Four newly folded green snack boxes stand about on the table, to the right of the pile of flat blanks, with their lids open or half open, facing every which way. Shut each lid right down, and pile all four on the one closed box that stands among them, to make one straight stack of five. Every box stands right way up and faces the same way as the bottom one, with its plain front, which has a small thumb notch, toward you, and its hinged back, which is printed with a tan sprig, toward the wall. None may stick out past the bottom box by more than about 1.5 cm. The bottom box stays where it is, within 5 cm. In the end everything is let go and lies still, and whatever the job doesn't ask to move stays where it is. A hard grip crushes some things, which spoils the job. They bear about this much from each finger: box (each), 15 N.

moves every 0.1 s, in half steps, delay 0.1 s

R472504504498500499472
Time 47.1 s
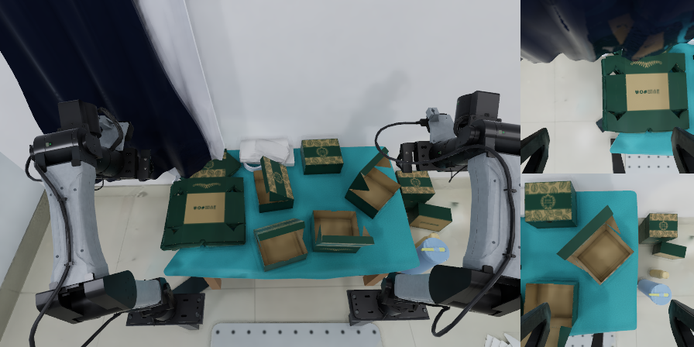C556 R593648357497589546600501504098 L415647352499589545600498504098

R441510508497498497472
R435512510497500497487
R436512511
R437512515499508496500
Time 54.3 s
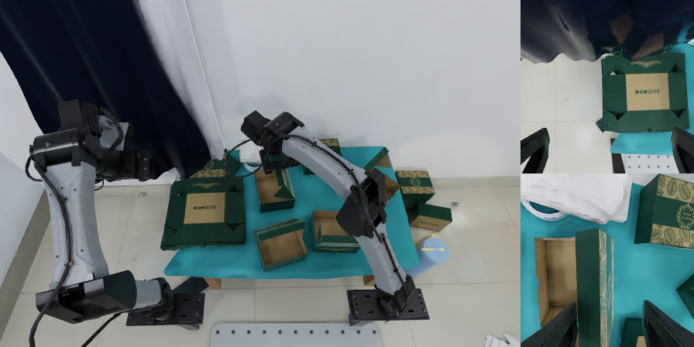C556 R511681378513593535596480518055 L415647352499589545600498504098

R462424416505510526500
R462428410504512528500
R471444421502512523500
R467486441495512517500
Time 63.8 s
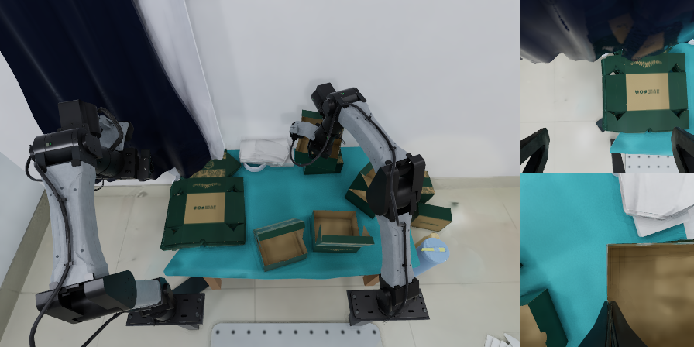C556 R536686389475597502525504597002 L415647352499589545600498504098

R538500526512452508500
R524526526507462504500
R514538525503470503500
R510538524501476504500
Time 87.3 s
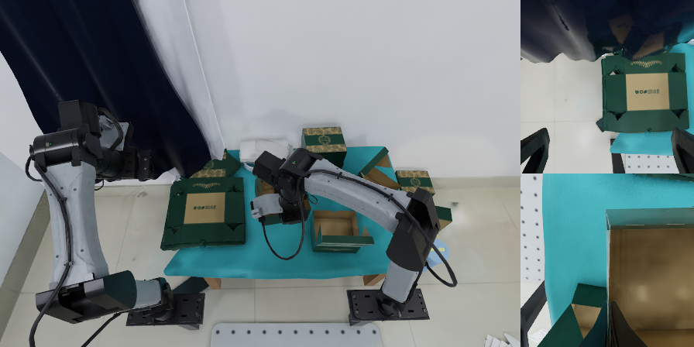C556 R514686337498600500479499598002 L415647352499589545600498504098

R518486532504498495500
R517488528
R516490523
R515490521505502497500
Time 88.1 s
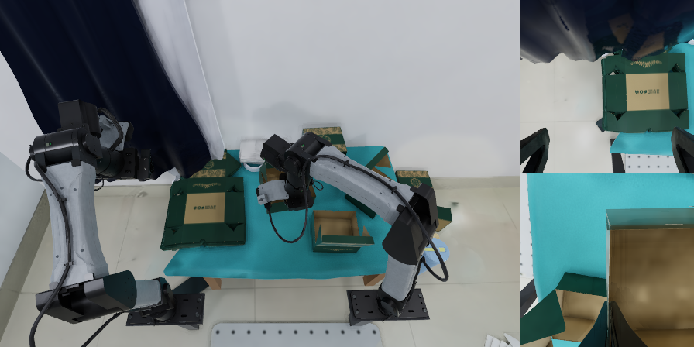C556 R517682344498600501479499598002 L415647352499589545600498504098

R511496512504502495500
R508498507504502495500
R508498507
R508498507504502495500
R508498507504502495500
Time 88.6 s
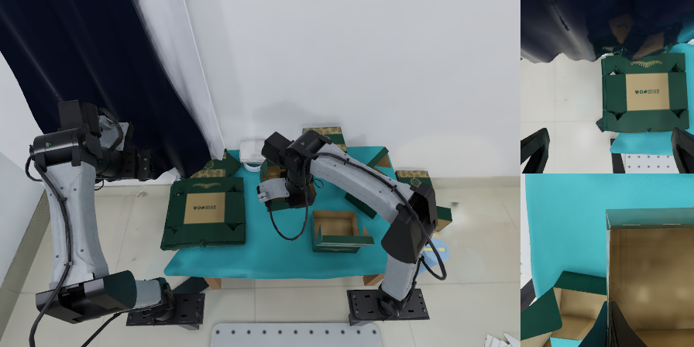C556 R518682345498600501479499598002 L415647352499589545600498504098

R507498506
R507500506
R503500503
hold
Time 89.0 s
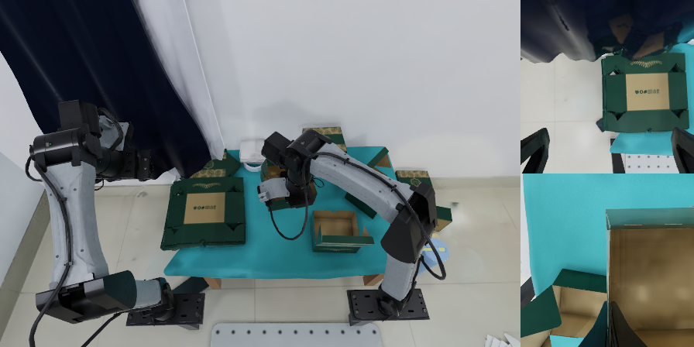C556 R518681345499600502479498598002 L415647352499589545600498504098

hold
hold
hold
R514492525
R527486550502504501500
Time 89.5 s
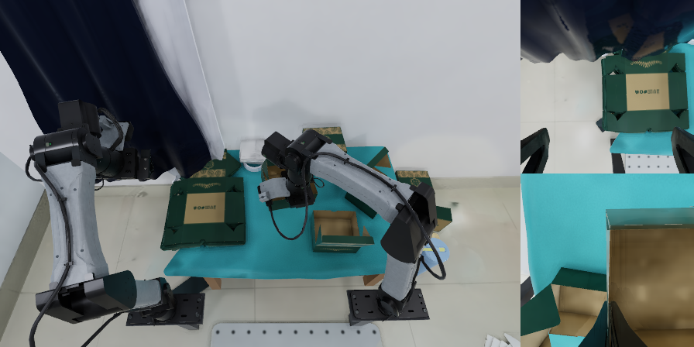C556 R519681346500600502479498598002 L415647352499589545600498504098

R536482569
R539482572502500499500
R538482571502498499500
R539484572504496499500
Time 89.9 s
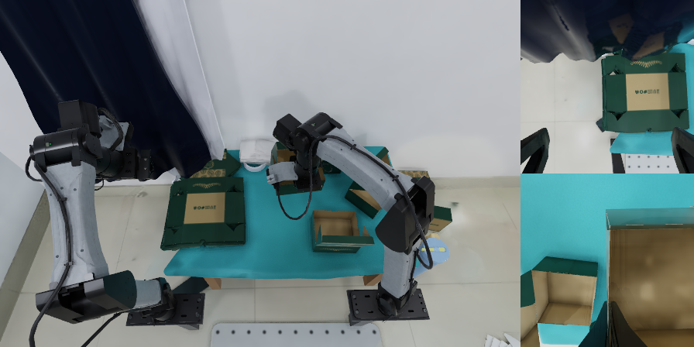C556 R525678357500600503485497599002 L415647352499589545600498504098

R527490550504494501500
R530494548504494501500
R534494554502496501500
R543496567502498501500
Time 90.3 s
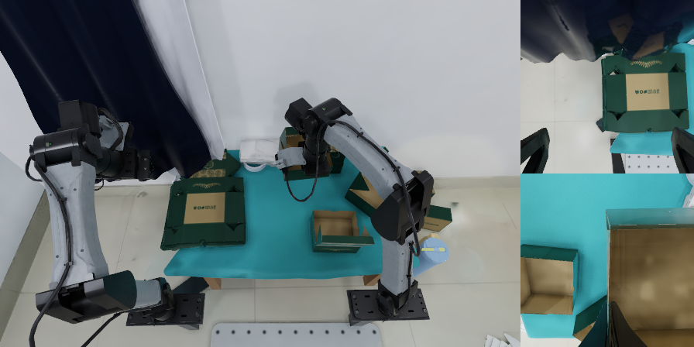C556 R530676366500600505487495599002 L415647352499589545600498504098

R531500551
R530502548504496501500
R535500552508496502500
R546500563508498502500
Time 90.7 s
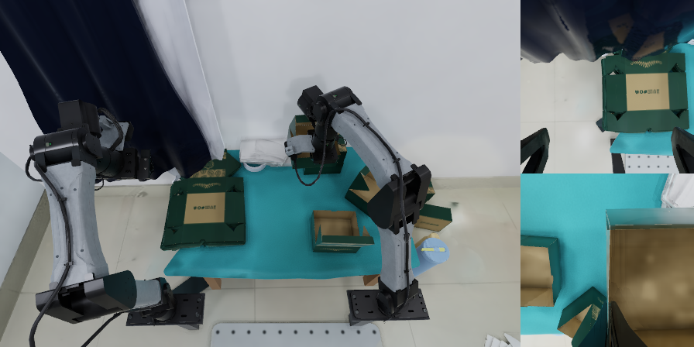C556 R538676377500600507490493599002 L415647352499589545600498504098

R536502548506498500500
R533504551506496500500
R534502556509498498500
R537500561509498498500
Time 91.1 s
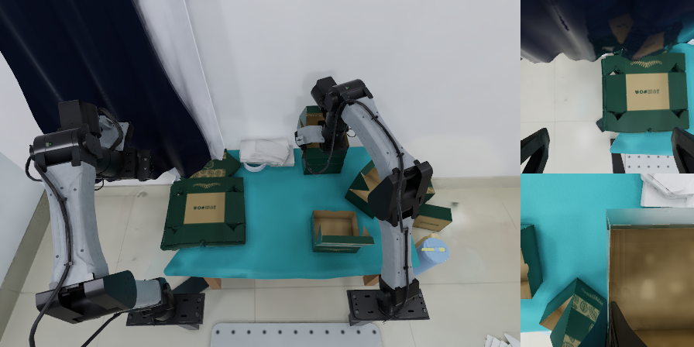C556 R545676386500599511492489599002 L415647352499589545600498504098

R537514550505500497500
R528524539501500496500
R517528528
R509520519
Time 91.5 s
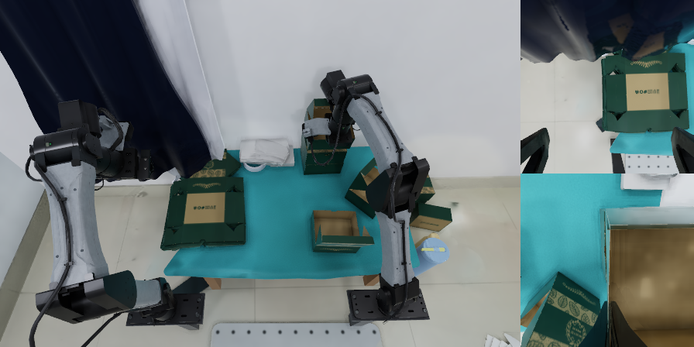C556 R550677394501599513495487599002 L415647352499589545600498504098

R504518514
R499516510500496500500
R500522508
R500528506494496498500
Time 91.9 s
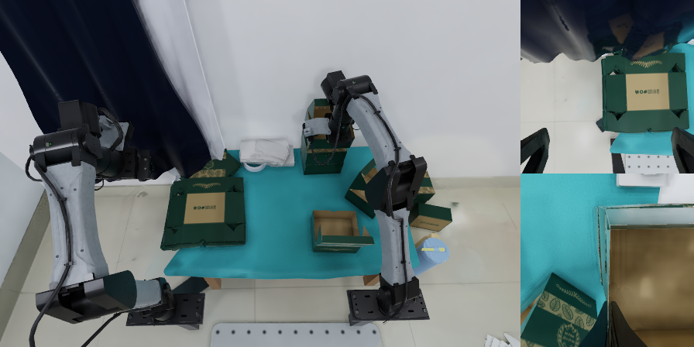C556 R551680396501599514495487599002 L415647352499589545600498504098

R500532506494496498500
R500530506494496498500
R498524506
R499520504
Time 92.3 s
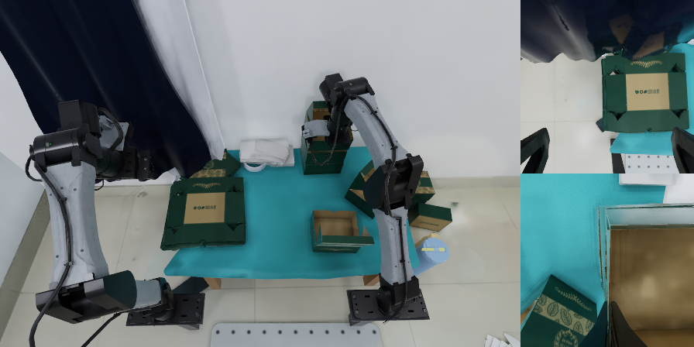C556 R551683397502599511495489599002 L415647352499589545600498504098

R499516502
R501516498
R501514498
R501514498
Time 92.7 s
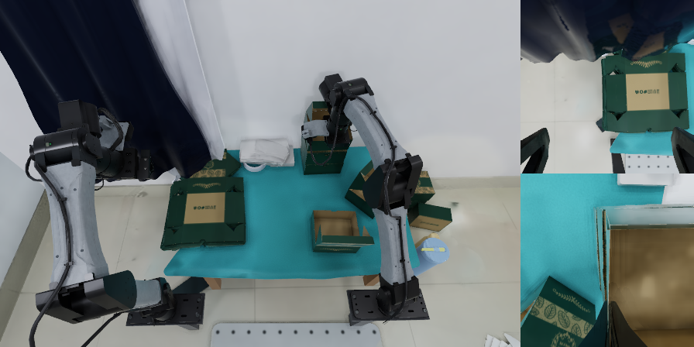C556 R551684398502599512495488599002 L415647352499589545600498504098

R501514498
R501512498
R501506498
hold
hold
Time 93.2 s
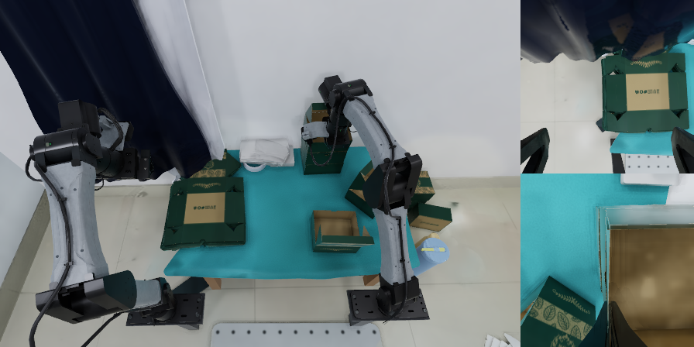C556 R551685397502599511493489599002 L415647352499589545600498504098

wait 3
R500504500498502499500
R500508500
R500508506499502502507
R499506510504502501507
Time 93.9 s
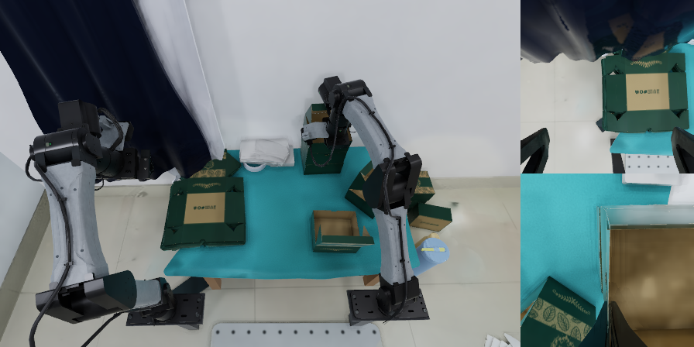C556 R551686398502599510493490599003 L415647352499589545600498504098

R500490508506502502525
R501472498508502502522
R500436492515500506510
R502406486521500508500
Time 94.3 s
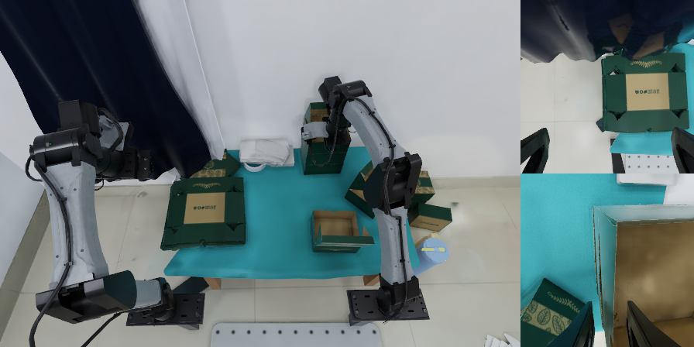C556 R551686399502599512493488599029 L415647352499589545600498504098

R502366480531500509500
R501340473535500508500
R500334479544500507500
R497336489552500507500
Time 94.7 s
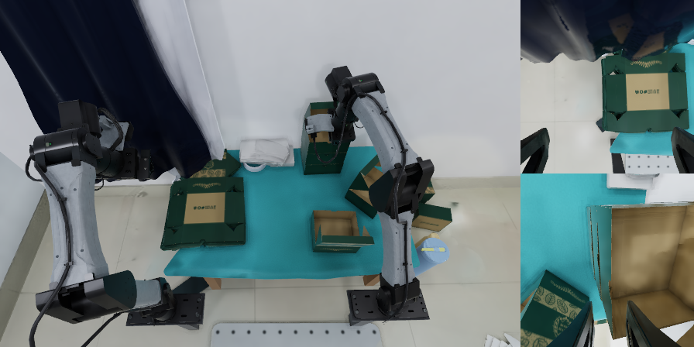C556 R552672397499598522494478597029 L415647352499589545600498504098

R497350503555500505477
R493362510555500505477
R488384528551500504492
R490400535548500501500
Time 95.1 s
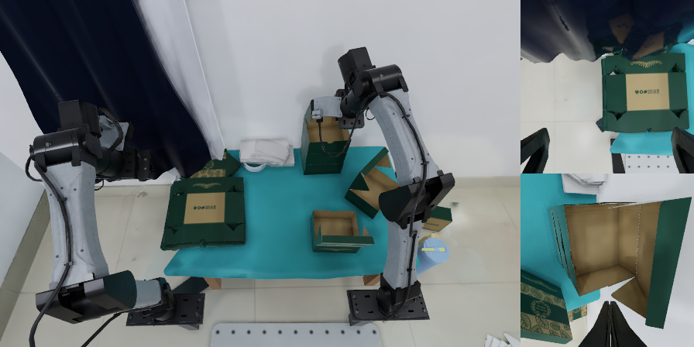C556 R552654400497589545496455589002 L415647352499589545600498504098

R488426549542500500500
R487444559540500499500
R488462542528498498500
R489496536514498496500
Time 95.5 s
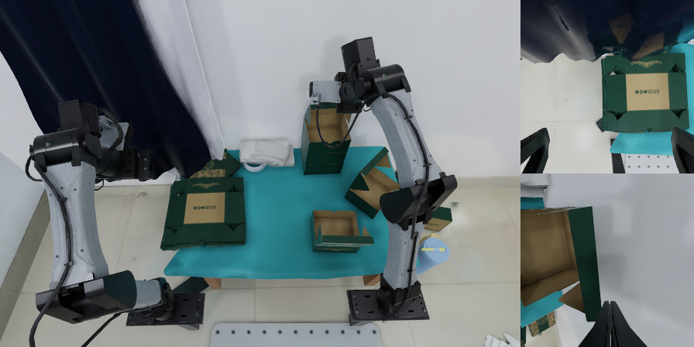C556 R551643412496573568498432573002 L415647352499589545600498504098

R491512539507498496500
R489526545505500497500
R490528541
R491516531
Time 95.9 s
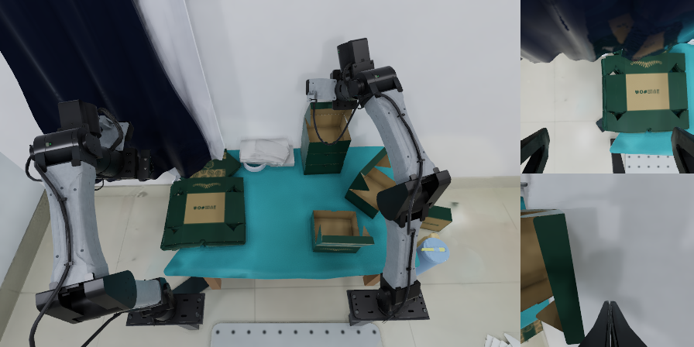C556 R549646419496571571496429571002 L415647352499589545600498504098

R493504523
R494496519506500502500
R497494516506500502500
R497498516
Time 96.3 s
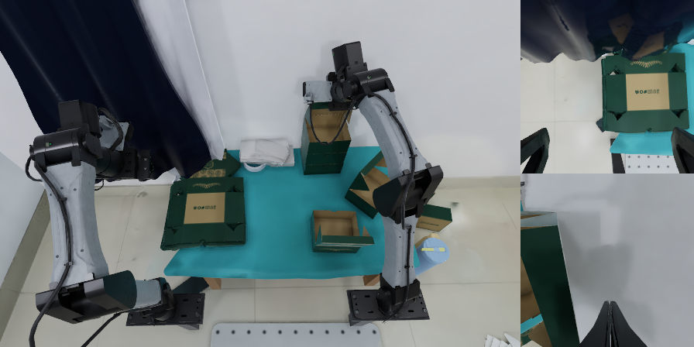C556 R548650422496571570495430571002 L415647352499589545600498504098

R497498516
R498504514
R498506514
R499504510
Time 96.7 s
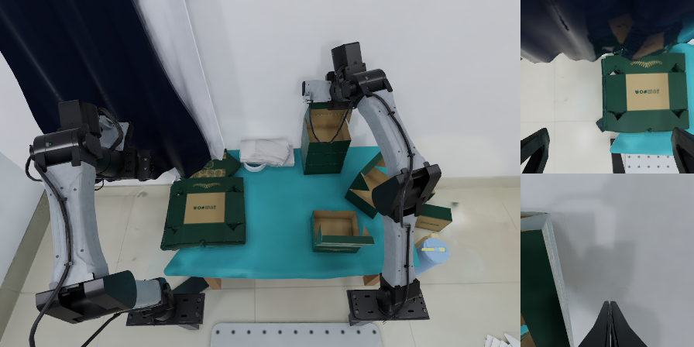C556 R548650424496570571495429570002 L415647352499589545600498504098

R498502506
R497502503
R497500503
R497500503
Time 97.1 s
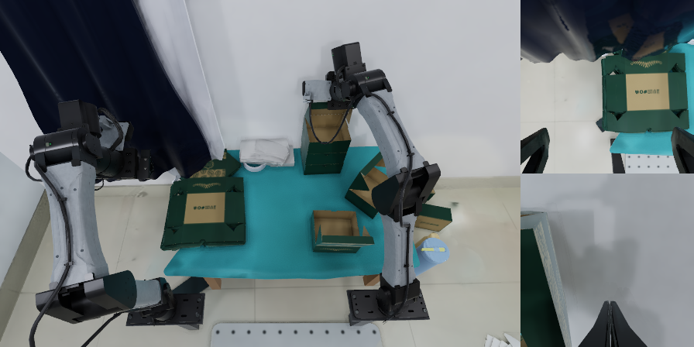C556 R548651425496570571495429570002 L415647352499589545600498504098

R497500503
R497498503
R498496501
R498494501
R500492500
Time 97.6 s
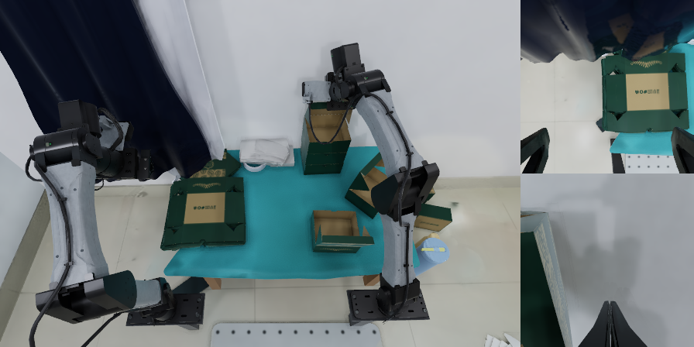C556 R548652425497570571495429570002 L415647352499589545600498504098

R500490500
R500492500
R500492500
hold
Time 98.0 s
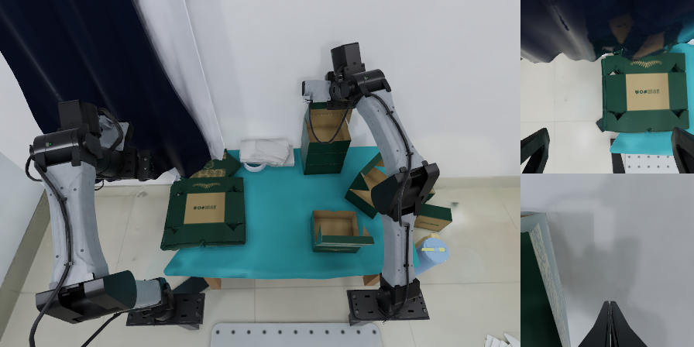C556 R548651425496570571495428570002 L415647352499589545600498504098

hold
hold
hold
R498512477488500499500
R498526456475498499500
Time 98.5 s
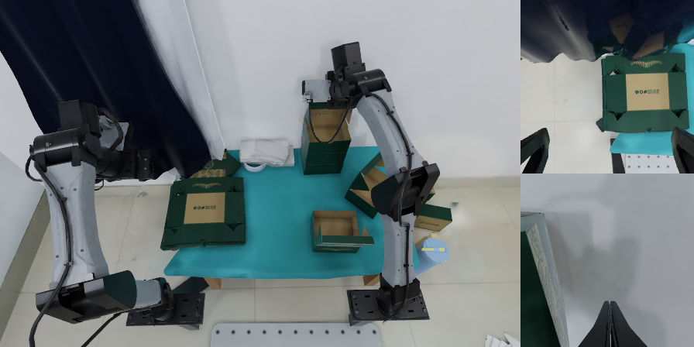C556 R548651425497570571495429570002 L415647352499589545600498504098

R496540441467498499500
R493548438464500502500
R489538457476500503500
R488542461476500505500
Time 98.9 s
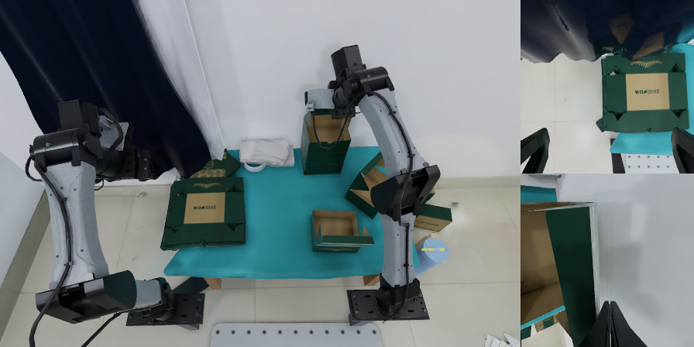C556 R551656416499581558493442581002 L415647352499589545600498504098

R490558449468500503500
R491558452468500503500
R489568459470500504500
R488580463468500503500
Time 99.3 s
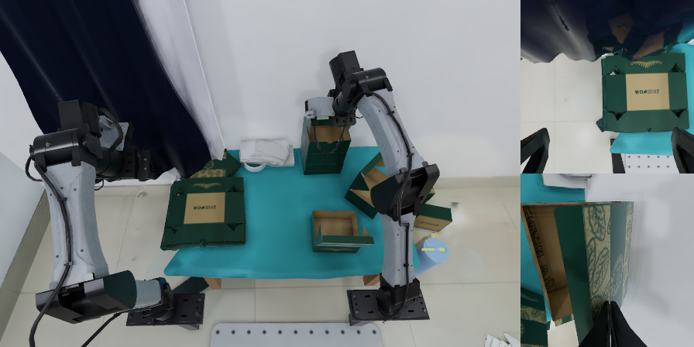C556 R551662410500588547493453588002 L415647352499589545600498504098

R490576464470500502500
R491568474476500503500
R491574481479502502500
R489556486484500504500
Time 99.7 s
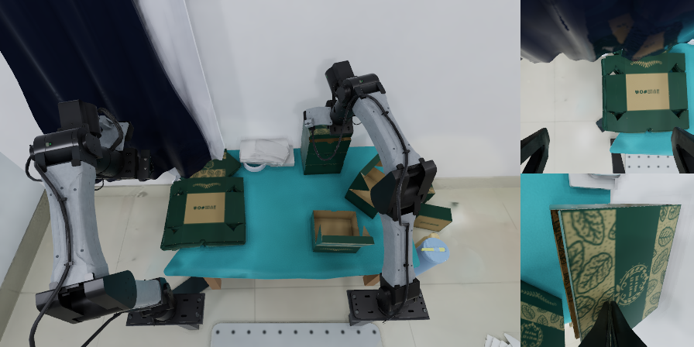C556 R551672406500593535493465593002 L415647352499589545600498504098

R489538488489500503500
R490494485493500504500
R492466479495500503500
R490432478507500504500
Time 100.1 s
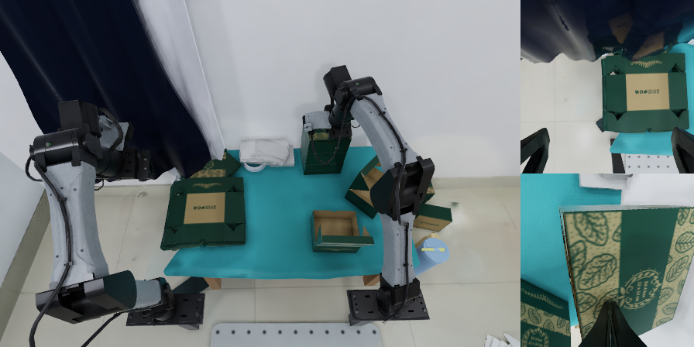C556 R551674404500595531492469595002 L415647352499589545600498504098

R489414482519502506500
R493438481513502504500
R494448479512502503500
R493456481510500503500
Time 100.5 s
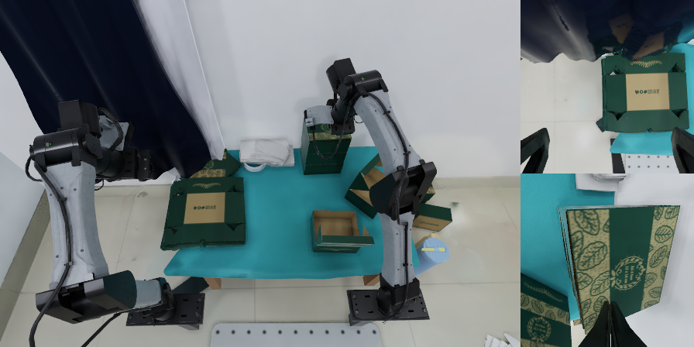C556 R551668403499594534493466594002 L415647352499589545600498504098

R492466483506500502500
R492474485
R491476487
R493480490
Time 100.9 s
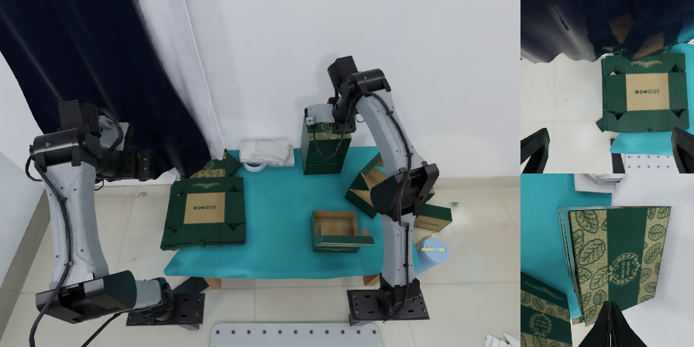C556 R551666403499593536494464593002 L415647352499589545600498504098

R498482491
R502488494
R501496496
hold
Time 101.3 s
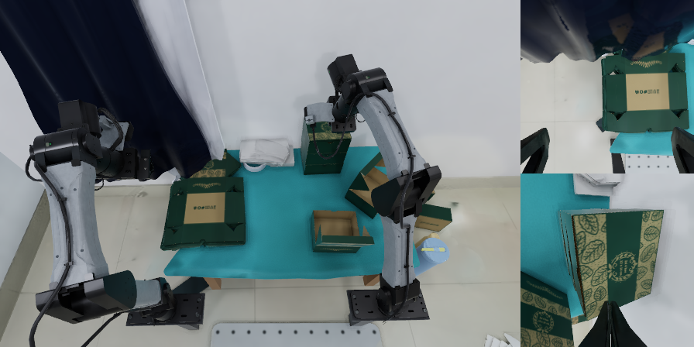C556 R550663401498593538494462592002 L415647352499589545600498504098

hold
hold
R498502470494500500540
R499504439489502501540
R500504429487502502531
